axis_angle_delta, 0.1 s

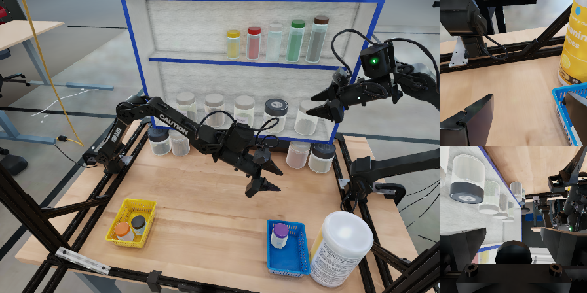R 58 -252 349, 23 83 -50, -96 27 0, 80. L -100 -171 177, -9 -89 -45, -99 13 -6, 57. Camera -604 -89 740, 74 14 -66, 16 -99 -2

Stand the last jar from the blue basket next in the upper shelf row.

right position: 0.0 0.3 -0.3; rotation: -0.87 0.43 0.25 0.9; gripper: 8.0
left position: -6.3 1.4 -6.4; rotation: 0.27 0.13 -0.95 12.5; gripper: 5.8
